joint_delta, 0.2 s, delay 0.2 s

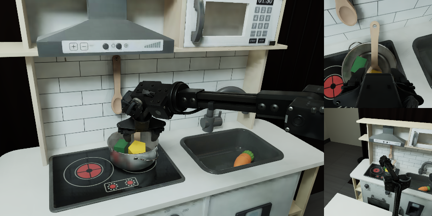R joints 27 5 6 -31 57 57, 370 110 75, 55 -20 -81, -32 -95 2, 45. Camera -104 294 353, 83 -41 -38, -42 -90 4

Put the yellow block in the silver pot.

R452400521613580361505
